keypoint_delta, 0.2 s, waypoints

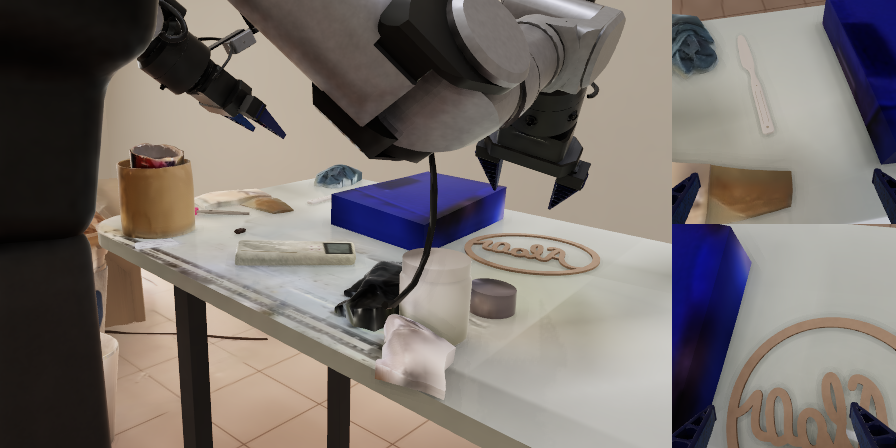R 266 196 874, 14 72 68, 87 24 -42, 78. L -118 134 1072, 67 57 47, 57 0 -82, 103. Camera 283, 0 27 96, 100 -1 0

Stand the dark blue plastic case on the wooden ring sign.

R489490514486487508496497514
